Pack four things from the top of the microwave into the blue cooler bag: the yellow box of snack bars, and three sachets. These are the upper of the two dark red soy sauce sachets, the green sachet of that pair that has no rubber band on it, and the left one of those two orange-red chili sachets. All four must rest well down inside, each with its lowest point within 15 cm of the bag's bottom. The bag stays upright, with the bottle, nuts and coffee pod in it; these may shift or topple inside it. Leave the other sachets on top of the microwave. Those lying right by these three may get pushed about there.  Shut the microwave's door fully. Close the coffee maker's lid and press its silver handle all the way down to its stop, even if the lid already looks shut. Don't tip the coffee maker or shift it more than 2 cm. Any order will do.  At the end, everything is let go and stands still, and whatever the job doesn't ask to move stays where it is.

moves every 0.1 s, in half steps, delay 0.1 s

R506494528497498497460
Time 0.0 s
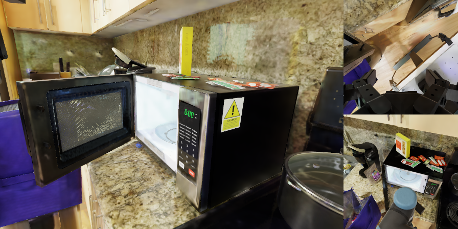C516 R420513326499600498507498400085

R512488556494496493460
R518480600490498487460
R525472633487498484490
R529466669486504475460
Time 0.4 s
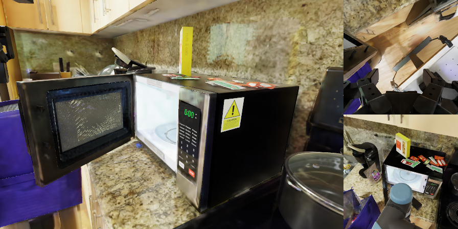C516 R421511333502600495508495400062

R532462696486510471460
R513468714491520462460
R496474727494528455460
R461490726503536449461
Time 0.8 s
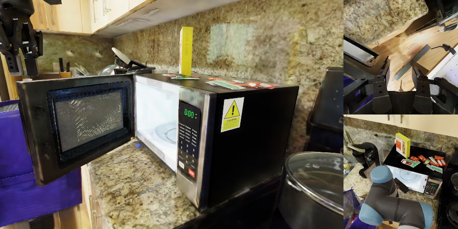C516 R425506356515598489502489401028

R431504720511542444472
R434544682516538450486
R441580647517532457494
R474600591514520471500
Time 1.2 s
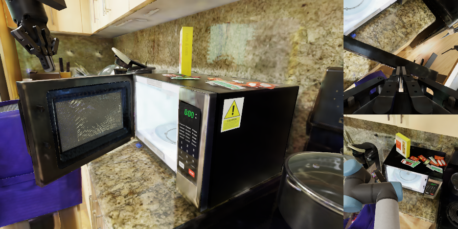C516 R419508381534593489484495401001

R506610545509512482500
R531588508504504491500
R547564484501498496500
R559540470501492498499
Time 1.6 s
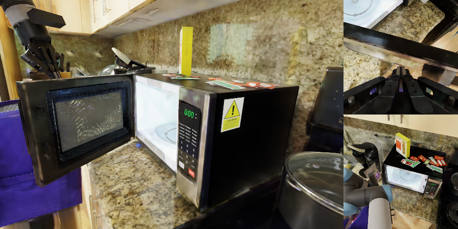C516 R420519387541591492479500402001

R568526460498486499499
R586516452500476500499
R603510446500468500499
R624506444500458500499
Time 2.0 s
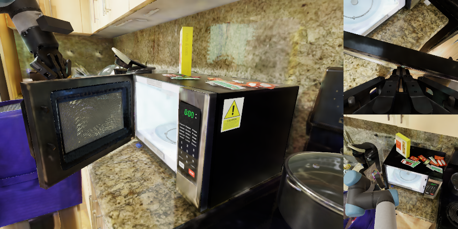C516 R429522383542591495486500401001

R638504445498452499499
R649504452498448499499
R654504460498446499499
R659504473498444499499
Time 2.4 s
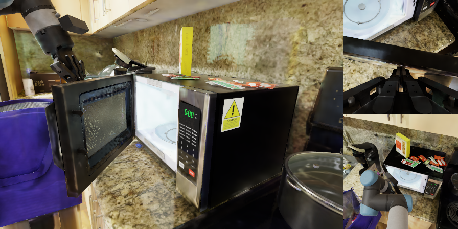C516 R445522377542591503506500400001

R662504483500444500499
R659506497500446500499
R655504506500448500499
R635504513500454500499
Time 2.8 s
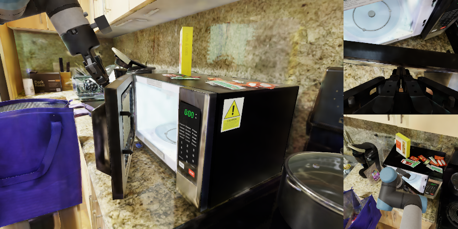C516 R464522376540591513529500404001

R619504515500460500499
R584502512500472500499
R553502508500482500499
R529502503500490500499
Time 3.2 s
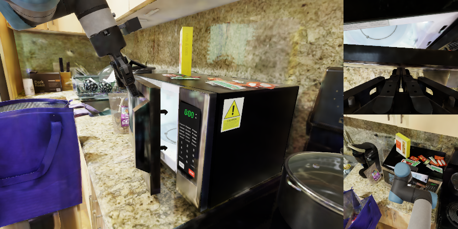C516 R477522378538591519544500410001

R514504501
R509504499
R504504500
hold
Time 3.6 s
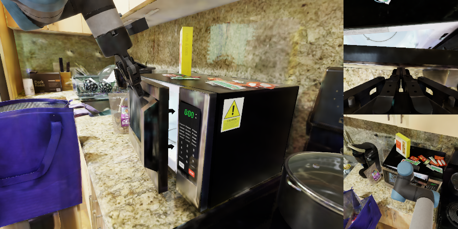C516 R479522378537591520546500411001

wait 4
R507500505
R516500509
R526500515
R531500519
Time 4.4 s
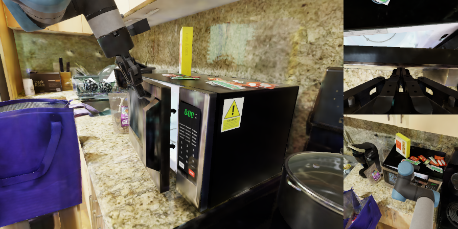C516 R481522379537591520546500411001

R535500520
R535500520
R528500516
R522500511
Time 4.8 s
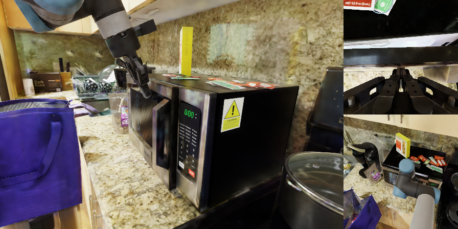C516 R485522381537591520546500411001

R513500505
R507500503
R490496494
R474490485
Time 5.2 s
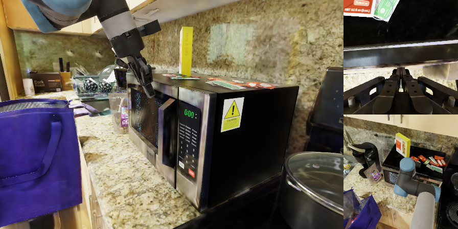C516 R486522382537591520546500411001

R472490484
R475492486
R482496491
R490498494
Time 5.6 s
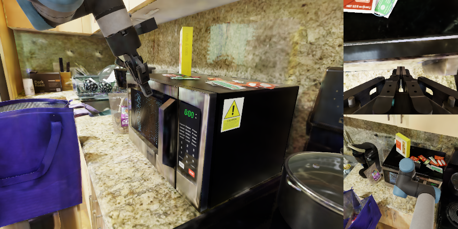C516 R484521380537591520546500411001

R493498497
R494500498
R496500499
hold
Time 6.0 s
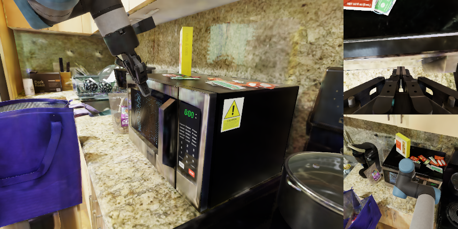C516 R483521380537591519546500411001

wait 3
R510502506
R519506512
R526508515
R531510519
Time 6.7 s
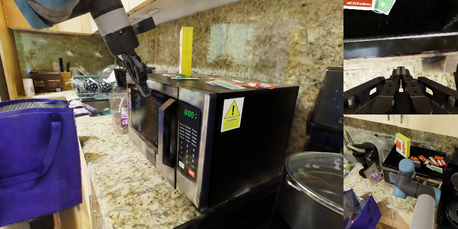C516 R483522380537591519546500411001

R528506516
R523504513
R518502509
R512500507
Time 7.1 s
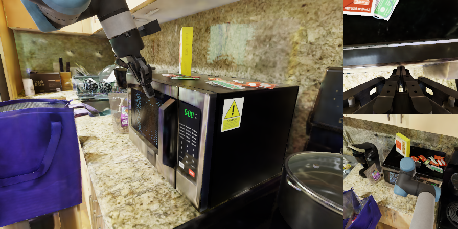C516 R486522382537591519546500411001

R495494496
R477490487
R477490487
R481492488
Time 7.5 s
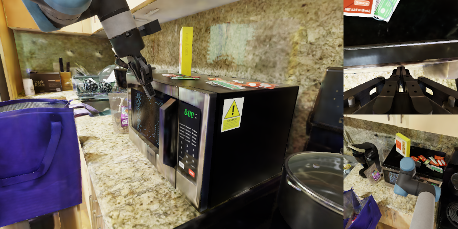C516 R485522381537591519546500411001

R488494493
R493496497
R496498499
hold
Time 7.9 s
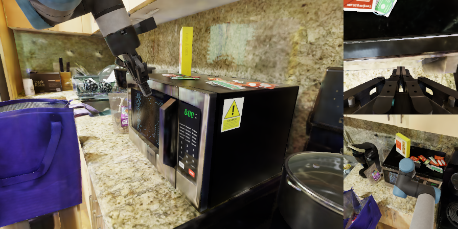C516 R483521380537591519546500411001

hold
hold
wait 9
R498468499503490503540
R496438499504480506540
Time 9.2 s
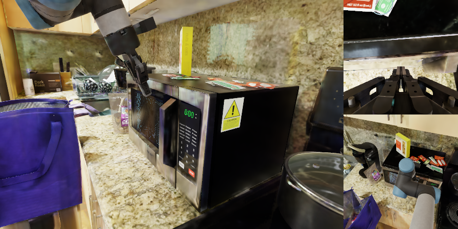C516 R483521381537591520546500411001

R506410502508462512540
R517390507513446516540
R546404519519428516534
R572422529525412519520
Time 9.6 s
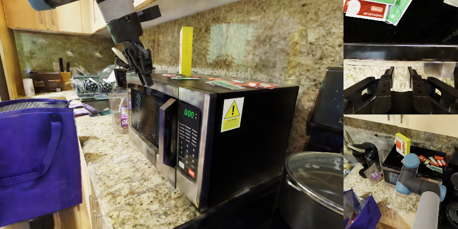C516 R484511382528592528560506421037

R595442536535402514507
R610458542544398509500
R618464545554398500500
R624468545563402493500
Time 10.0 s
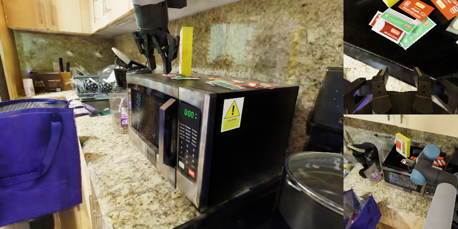C516 R495505387506587549586520454044

R625470548569408483500
R627472549574412476500
R623476549566420468500
R616480549560428464500
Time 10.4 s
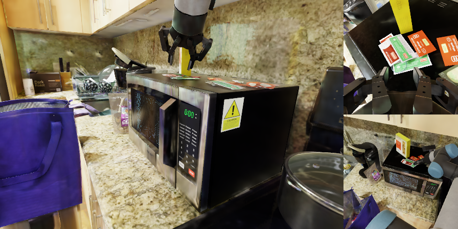C516 R510501394487570570598521497044

R601486545546440465500
R585490540535450467500
R560496528523466475500
R539498516513478484500
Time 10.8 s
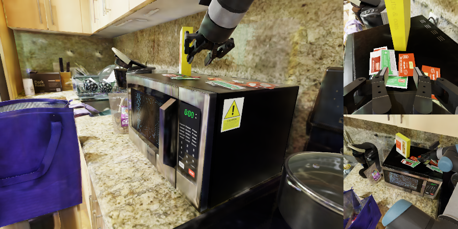C516 R521499399478559578597505524044

R523500507508488490500
R513500501504494495500
R507500499
R505500498
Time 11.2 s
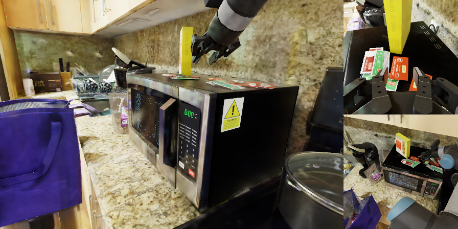C516 R524499401476557578596500530044

R503502497
R503502497
hold
hold
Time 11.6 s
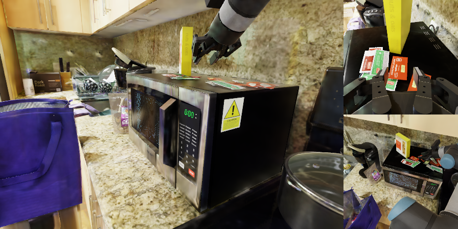C516 R524499400476557578595500530044

hold
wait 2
R492514514497504501500
R486530529497508501500
R480546546498512499500
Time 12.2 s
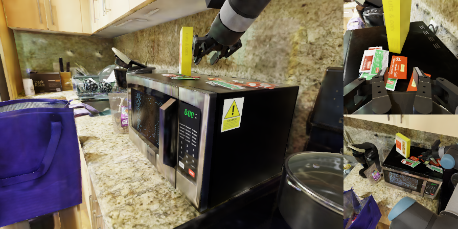C516 R524501401476557578596500529044

R474554559500514500500
R474550559501512498500
R474544554501512498500
R480530539501508498500
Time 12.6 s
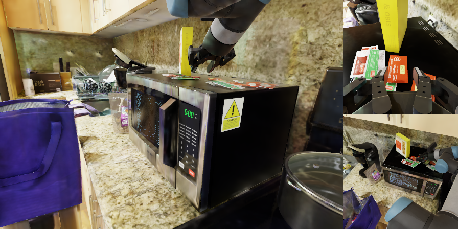C516 R522508407481558580597500523044

R483516526
R488506514
R490502509
R491500505
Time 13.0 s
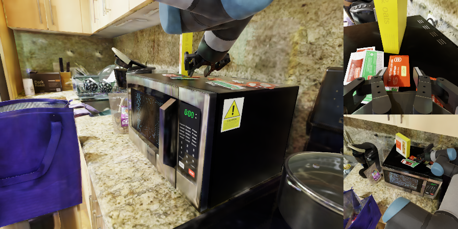C516 R521510410483557580598500521044

R494500504
R494500504
R495498502
hold
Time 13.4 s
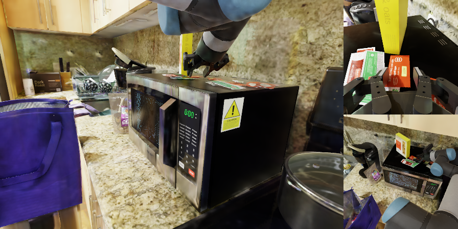C516 R520510410483557580598500521044

hold
hold
hold
hold
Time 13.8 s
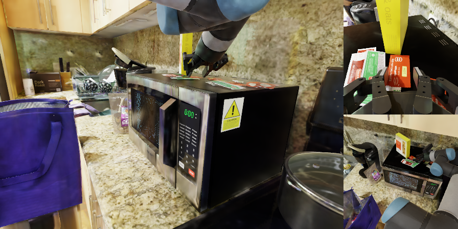C516 R520510410483558580598500521044

R500500506
R495500513
R493502519
R491504522
R495504517
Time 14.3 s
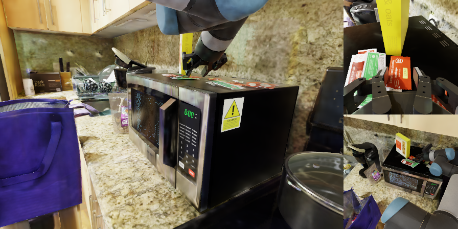C516 R519509412483558580598500521044

R497506514
R499508508
R500508504
R501508503
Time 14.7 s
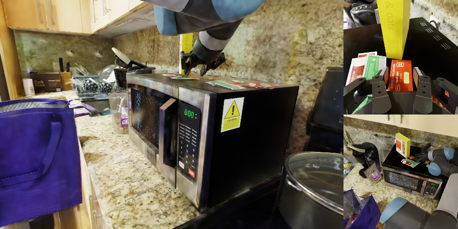C516 R518509413483557580598499521044

R504508501
R502508501
R502508501
R502504501
hold
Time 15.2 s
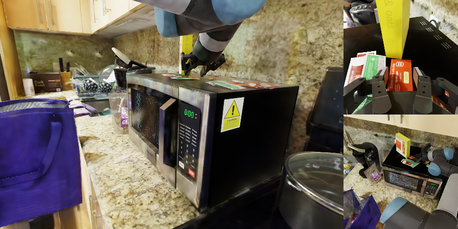C516 R519510413483557580598500521044

hold
hold
hold
hold
R500498500500500500460
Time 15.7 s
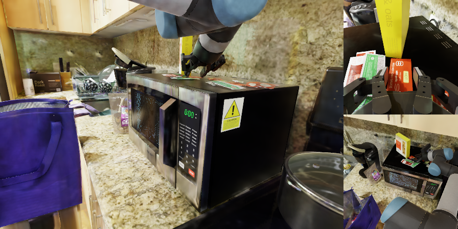C516 R519510413483558580598500521044

R500498500500500500460
R500498500500500500460
hold
R500498500500500500465
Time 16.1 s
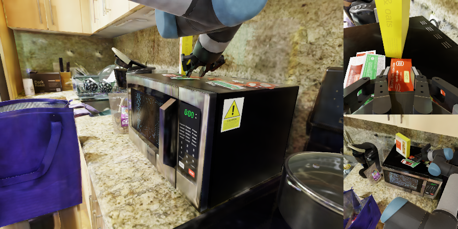C516 R519510413483558580598500521033

R500498500500500500467
R500498500500500500467
R500500500500500500468
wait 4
R500484500
R500470500
R500450500
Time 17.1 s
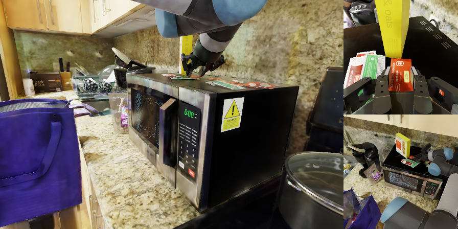C516 R519510413483558580598500521032

R500434500
R498442499
R498456499
R498470499
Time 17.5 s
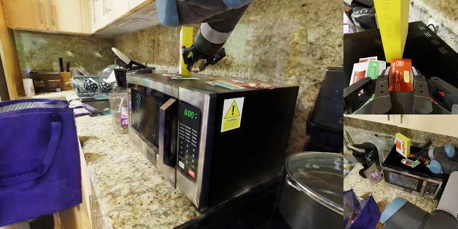C516 R519504413483558580598500521032

R498482499
R498486499
R498490499
R498494499
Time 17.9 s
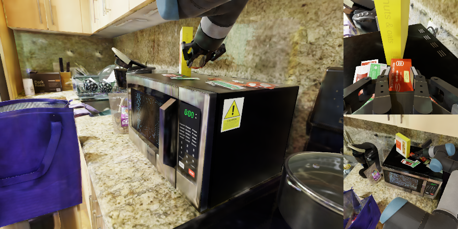C516 R519502413483558580598500521032

hold
hold
hold
hold
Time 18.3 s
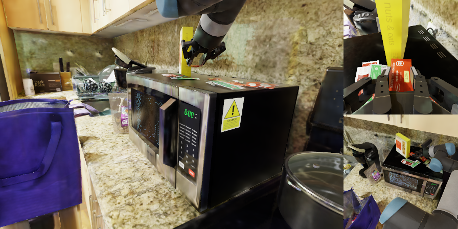C516 R519501413483557580598500521032

R502504501
R502504501
R500504500
R500504500
R500504500
R500504500
R479502487509488495490
R458500475515478489490
R427494456529466481490
R403488442540458475490
R366482442553462485490
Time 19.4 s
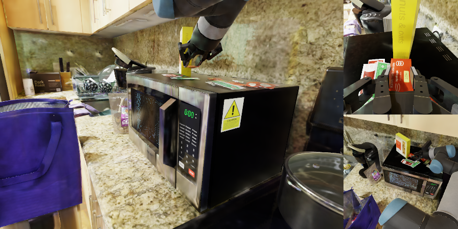C516 R513502410477552582595493531032

R338476448564468496490
R314472469565482520490
R300468489563496542490
R294468504556508559490
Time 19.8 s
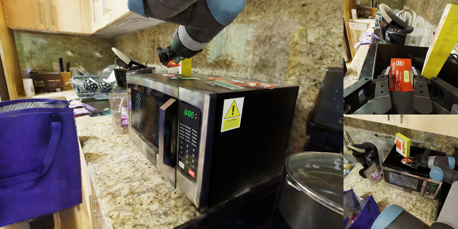C516 R492499405465530589590485540032

R292468514550516569490
R291470522541524575490
R290472524534528576490
R289474526523532576490
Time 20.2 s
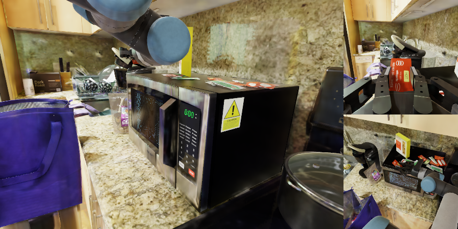C516 R467495408467501594594505533032

R289478528513536574490
R289482526502536572490
R289484526491536570490
R291492526475534574490
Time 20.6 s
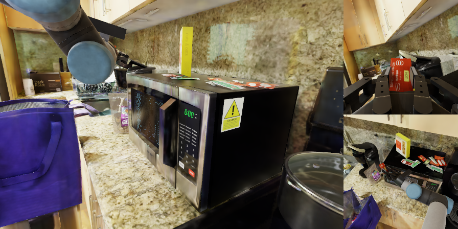C516 R441492411482487598592533521031

R293498527463534578490
R307510526448530581490
R320518525439528583490
R340528522432526583490
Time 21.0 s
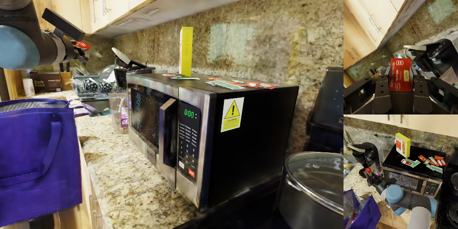C516 R417492416498499600577563502031

R358532521431524582490
R378536520429526581490
R393540520427528581490
R408546519426534578490
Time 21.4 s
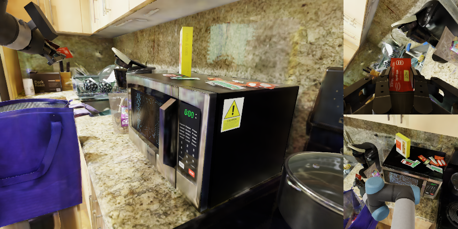C516 R401497419503529596550583473031

R419550519425538575490
R426554518421542568490
R430558519419546562490
R432560520416552555490
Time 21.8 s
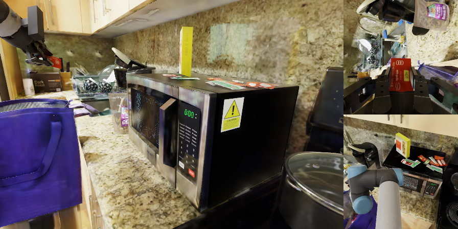C516 R391503421503559581516579442031

R430562519413556549490
R432562520420570550490
R432560520427586553490
R437554518442600552490
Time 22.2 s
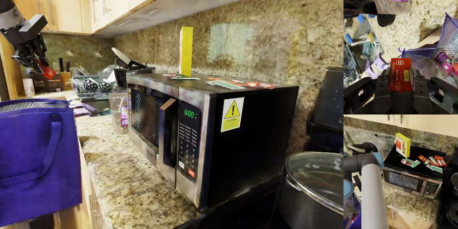C516 R383511424504584555482554418031

R444548516456610551490
R454540514468608543490
R460536514477604536490
R468528511484588528490
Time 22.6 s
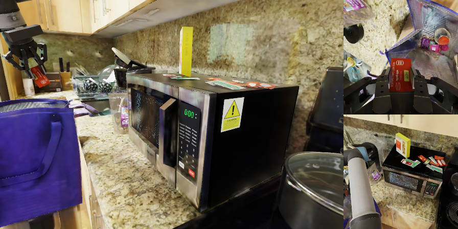C516 R376517426506593536438531428031

R475524509487574521490
R483516506492552514490
R490510504494532509490
R495504502496518505490
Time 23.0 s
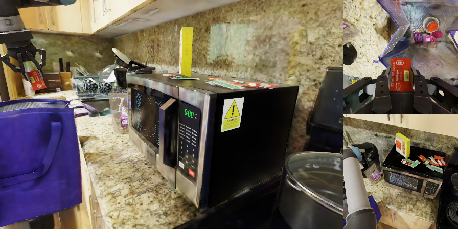C516 R373519427507595530418522448031

R497502501499508502490
hold
hold
hold
